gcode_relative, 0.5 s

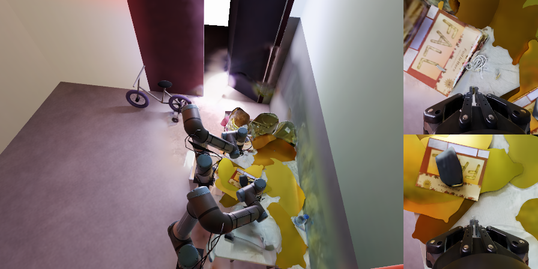R 362 131 49, -5 -2 -100, 99 -16 -4, 8. L 243 536 42, -3 -1 -100, 58 -81 -1, 8. Camera 102 -463 1626, -9 58 -81, 99 16 0

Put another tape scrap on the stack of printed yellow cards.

T1 G91 G1 X-12.0 Y119.6 Z22.4 A20.1 B-1.6 C9.0 S0.1
T2 G91 G1 X29.2 Y85.4 Z1.6 A-0.1 B1.2 C-17.6 S0.5
